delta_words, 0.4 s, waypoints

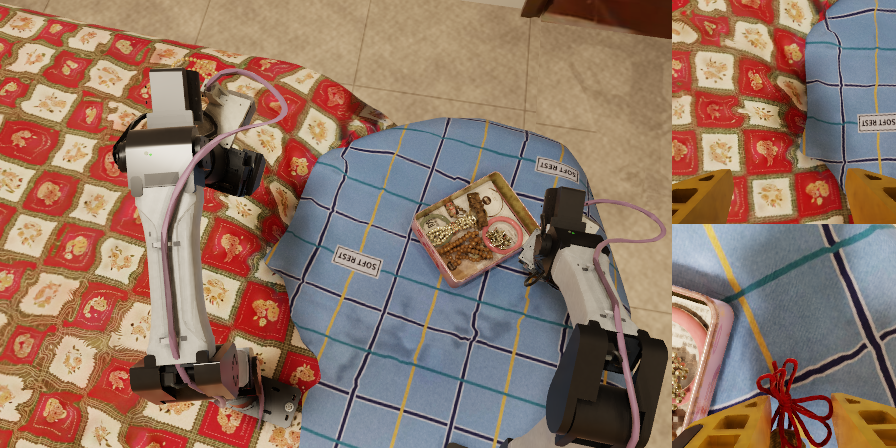R 383 998 340, 28 94 21, 76 -8 -65, 31. L -153 747 411, 17 88 45, 94 -1 -34, 58. Camera 1070, 0 92 39, 100 0 0

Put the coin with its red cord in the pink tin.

R left 44 up 48 away 81 tipnear 1 cw 4 tipleft 1 close 3 L right 0 tipaway 0 close 1
